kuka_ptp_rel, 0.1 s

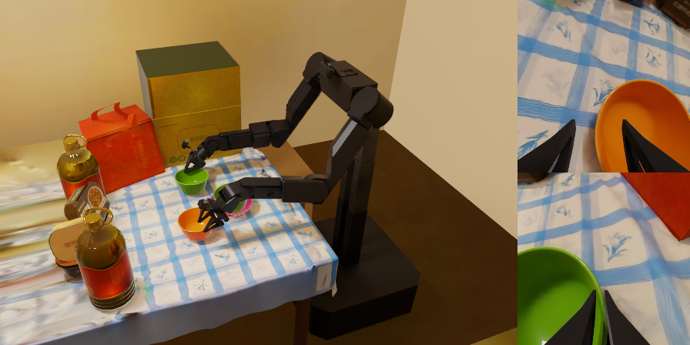R joints -31 8 -2 -57 -19 0 40, 632 -261 66, 77 9 -64, -9 -97 -24, 8. L joints 42 -8 -28 56 38 28 -43, 660 179 103, 69 -3 -72, 18 -96 22, 48. Camera 908 1487 1243, -28 -78 -56, -94 34 0

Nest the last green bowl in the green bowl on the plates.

R: PTP_REL {A1 0.58, A2 -0.24, A3 -0.01, A4 -2.93, A5 -0.11, A6 -0.22, A7 1.91}
R: GRIP(0.0)
L: GRIP(48.1)
